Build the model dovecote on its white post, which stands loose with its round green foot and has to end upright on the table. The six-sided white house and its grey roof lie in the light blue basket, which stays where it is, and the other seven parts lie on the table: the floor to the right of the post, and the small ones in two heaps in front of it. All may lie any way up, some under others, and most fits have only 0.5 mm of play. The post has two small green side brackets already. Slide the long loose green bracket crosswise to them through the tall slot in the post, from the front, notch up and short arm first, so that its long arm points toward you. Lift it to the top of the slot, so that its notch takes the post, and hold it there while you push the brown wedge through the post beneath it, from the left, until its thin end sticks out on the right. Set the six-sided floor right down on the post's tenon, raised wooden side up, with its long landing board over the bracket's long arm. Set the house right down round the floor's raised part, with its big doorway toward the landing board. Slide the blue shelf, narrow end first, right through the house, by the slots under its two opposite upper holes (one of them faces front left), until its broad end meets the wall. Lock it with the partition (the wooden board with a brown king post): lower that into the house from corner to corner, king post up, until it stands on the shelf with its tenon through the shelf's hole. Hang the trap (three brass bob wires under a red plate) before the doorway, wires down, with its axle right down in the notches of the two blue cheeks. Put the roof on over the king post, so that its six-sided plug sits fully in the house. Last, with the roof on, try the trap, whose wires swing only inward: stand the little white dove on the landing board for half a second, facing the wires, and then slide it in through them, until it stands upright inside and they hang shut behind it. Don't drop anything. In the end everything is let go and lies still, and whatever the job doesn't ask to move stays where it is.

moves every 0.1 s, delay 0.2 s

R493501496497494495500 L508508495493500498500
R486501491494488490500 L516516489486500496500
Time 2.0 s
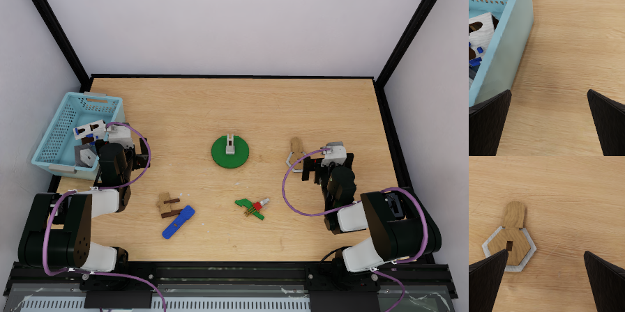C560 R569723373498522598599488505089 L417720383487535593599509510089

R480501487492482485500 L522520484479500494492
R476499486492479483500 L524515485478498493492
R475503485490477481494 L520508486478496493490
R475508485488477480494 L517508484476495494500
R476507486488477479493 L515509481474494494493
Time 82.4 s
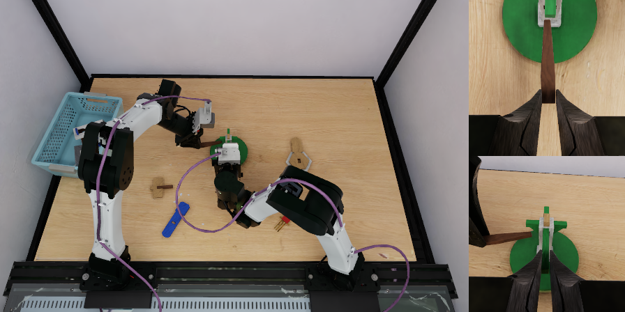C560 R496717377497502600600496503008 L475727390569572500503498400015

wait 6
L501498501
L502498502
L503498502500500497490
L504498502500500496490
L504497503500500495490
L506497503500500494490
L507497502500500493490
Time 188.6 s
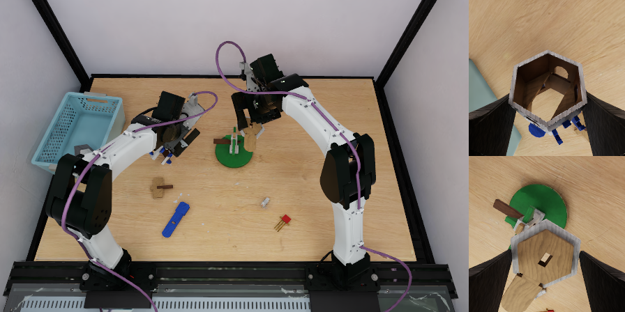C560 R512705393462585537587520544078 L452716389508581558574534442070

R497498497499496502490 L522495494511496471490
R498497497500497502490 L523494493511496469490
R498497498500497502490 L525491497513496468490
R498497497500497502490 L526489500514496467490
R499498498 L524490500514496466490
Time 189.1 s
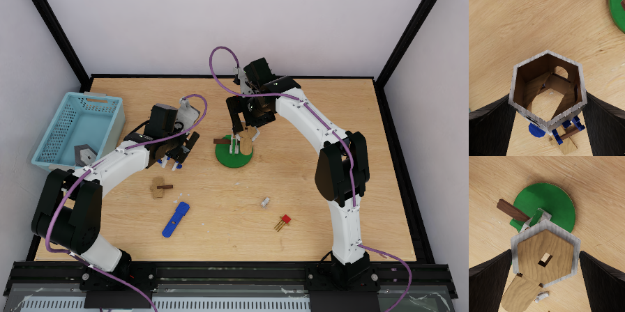C560 R509708392461586534586521546078 L457717384523572565583520449070

R499498498 L523489500514496466490
R500498499 L521487500514497468490
R500498499 L519485501514497471490
L518483502514498473490
L515482504512499479490
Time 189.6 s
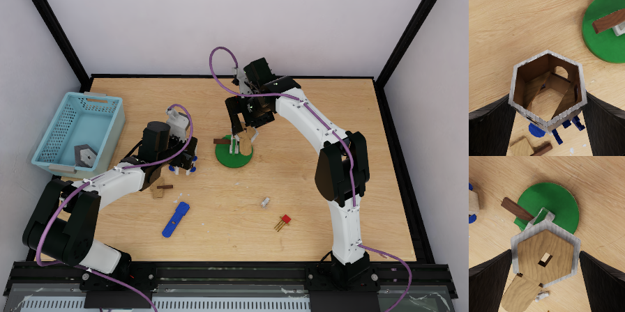C560 R508708391459585532584522549078 L462719381536556574590499457070

L515483502512500479490
L514486500512500479490
L513492497511500478490
L510495497507501483490
L510493499506502487490
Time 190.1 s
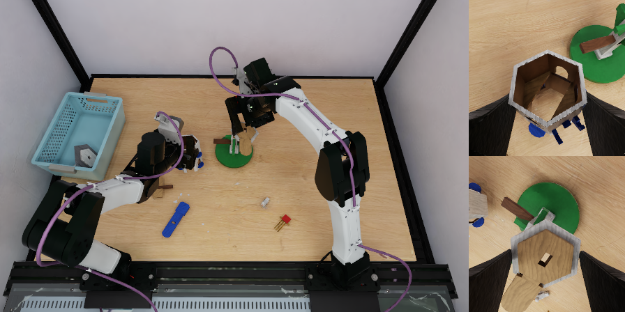C560 R508708391459585532584522549078 L465717382541539582591485461070

R500498500 L509489500505503491490
R500497500 L508492498504504493490
R500498501 L506497496502504495490
L506499495501504496490
L505501496501503497490
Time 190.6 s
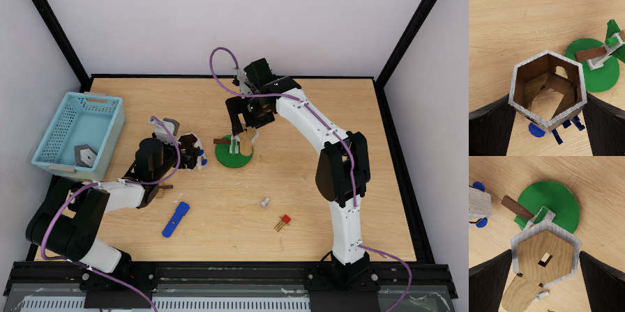C560 R508708391459585532584522549078 L466715382543531585590478462070

L503501497501502498490
L502501499
hold
hold
hold
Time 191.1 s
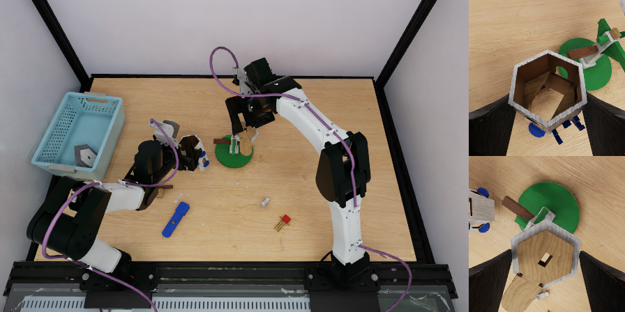C560 R508708391459585532584522549078 L468715381547528584588476459070

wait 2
R494503502501501498490
R489506502502502497490
R489506503502502497490
R486507504502502497490
R487508505501502497490
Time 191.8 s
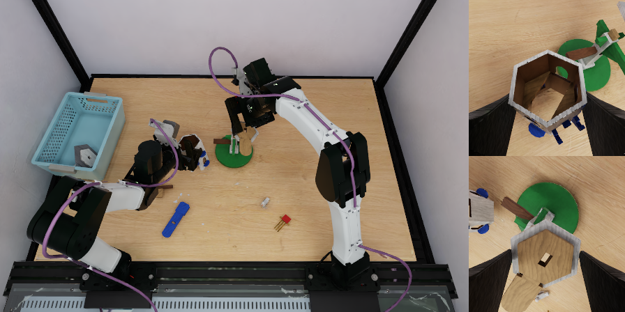C560 R507708391460585534585520549078 L468715381547528584588476459070

R489510507501503496490
R490513507501503496490
R491517505499503496490
R492517504499502497490
R492516505499502498490
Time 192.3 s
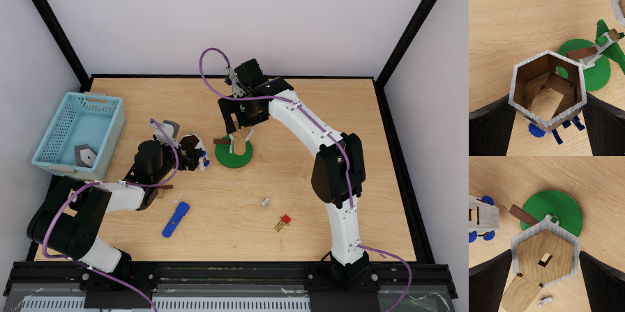C560 R504707391462585537585517549078 L468715381547528584588476459070

R492515505
R493514505
R494513505
R495512505
R496510505
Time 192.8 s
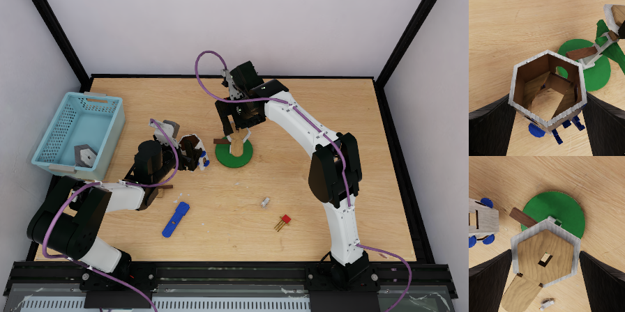C560 R502709391463585537586516549078 L468715381547528584588476459070

R496510504
R496511504
R497510503
R498507501
R499502500
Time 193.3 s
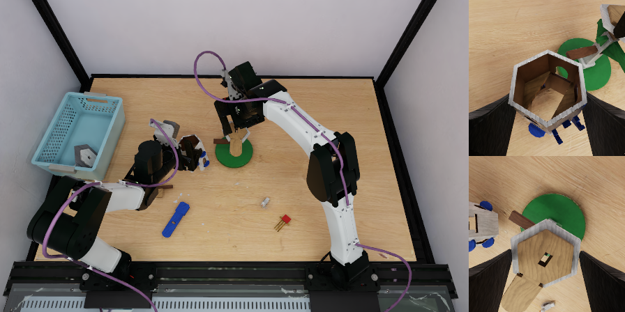C560 R501710392464586537586516548078 L468715381547528584588476459070

R500498500
R500497500
R500498500
R500498500
R500498500
R500498500
R500498500
R500498500
R500498500
R500499500
R500501500
R500502500
R500504500
R500504499
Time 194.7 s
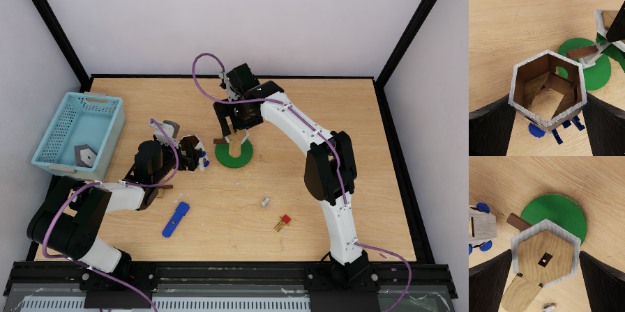C560 R501712393465586537587515547078 L468716381547528584588476459070

R500504497
R500505496
R500506495
R500506495
R501506495
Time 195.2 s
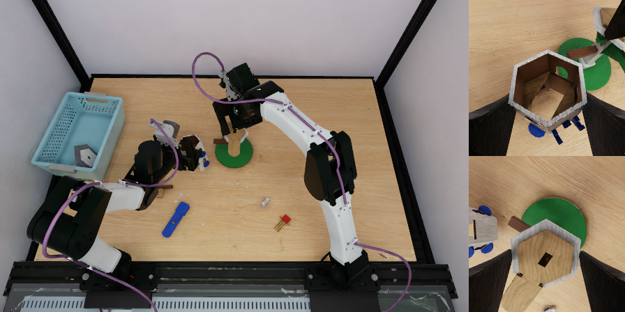C560 R500712393464585538587516548078 L468716381547528584588476459070

R502506495
R502507495
R502507495
R502506495
R502506496
R502506496
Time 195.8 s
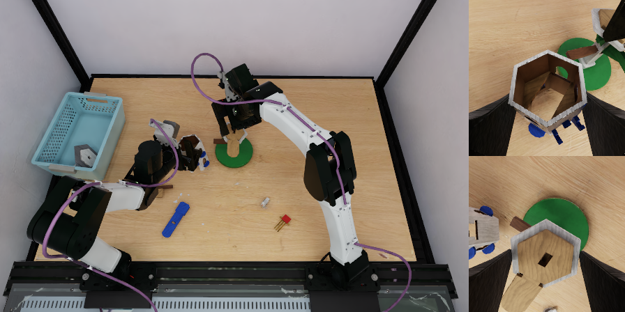C560 R499712393464585538587516548078 L468716381547528584588476459070

R502505496
R502505496
R502505496
R502505496
R502505496
R502505496
R502505496
R502505496
R502505496
R502505496
R504505497497500500490
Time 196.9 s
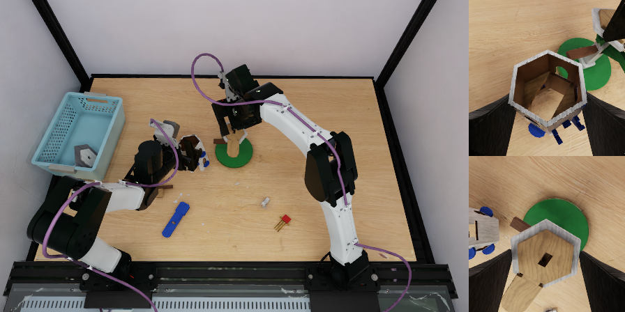C560 R499712393463585539587516548078 L468716381547528584588476459070

R505505497496500501490
R506505497496500501490
R507505497495500502490
R506505497495500503490
R507505496494500503490
R507505496494500503490
R506505496494500502490
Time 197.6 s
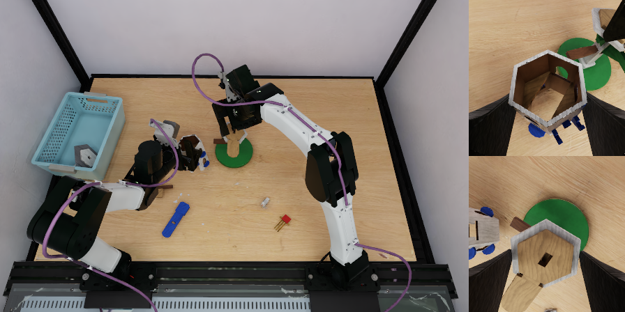C560 R500712393463584539586516548078 L468716381547528584588476459070

R506505496495500501490
R506505496495500501490
R506505496495500501490
R505504497496500501490
R505504497496501500490
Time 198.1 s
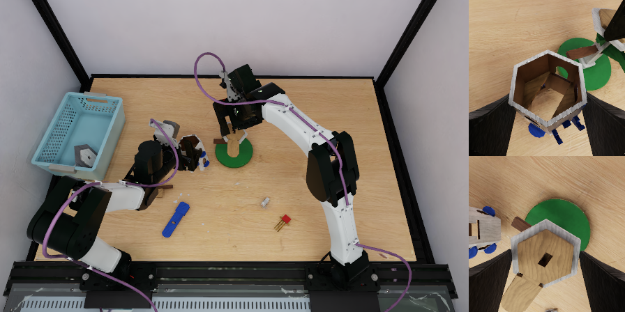C560 R500712393461584538586519548078 L468716381547528584588476459070

R505504497497501499490
R504504498498501498490
R504504498
R504504498
R504504498
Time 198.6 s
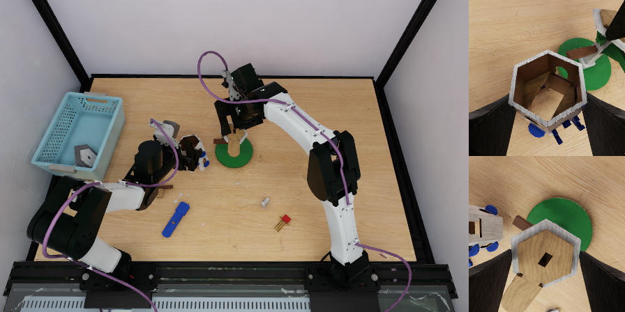C560 R500712393459584536585522547078 L468716381547528584588476459070

R503504498
R503503498
R503503498
R503503498
R503503498
R503504497
R503503498
R503503498
R503504497
R503504497
R504504497
R504504496
R504504496
R505504496
R505504495
R505504495
R504502498
R504500499
R504500499
R504500499
R504500498
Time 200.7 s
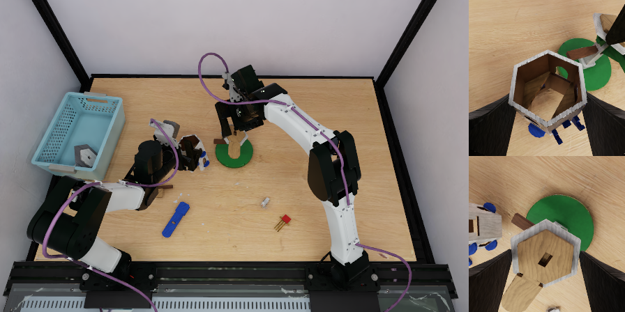C560 R500713392459584535586523547078 L468715381547528584588476459070

R504500499
R504500499
R504500499
R504500499
R504500499
R503500499
R503500499
R504500499
R502501498500499498490
R500502498501499497490
R499503498501499496490
R499504498502499495490
R499505499503500493490
R500505499504500492490
R500505500504500490490
R500505500504500490490
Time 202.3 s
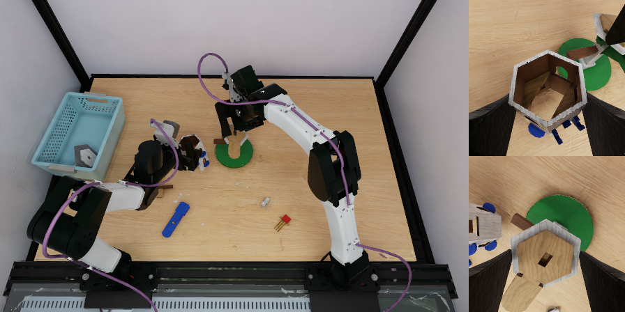C560 R500713392460584536586521546078 L468715381547528584588476459070

R500506500504500489490
R500506500504500489490
R500506500504499489490
R499507500504499489490
R499507500503499490490
